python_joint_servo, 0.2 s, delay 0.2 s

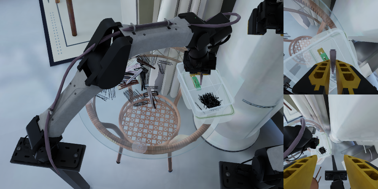R joints 16 78 99 -85 9 13, 275 -255 309, 46 -2 -89, 2 -100 3, 60. L joints -54 140 126 -55 0 -48, 329 -144 66, 21 -29 -93, -13 -96 26, 9. Camera -199 1 695, 54 7 -84, 12 -99 0
right.servo_j([0.285, 1.369, 1.730, -1.483, 0.153, 0.231])
right.gripper.move(0.060)
left.servo_j([-0.943, 2.448, 2.206, -0.966, 0.004, -0.846])
left.gripper.move(0.009)

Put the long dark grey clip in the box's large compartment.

left.servo_j([-0.945, 2.526, 2.268, -1.003, 0.001, -0.824])
left.gripper.move(0.005)
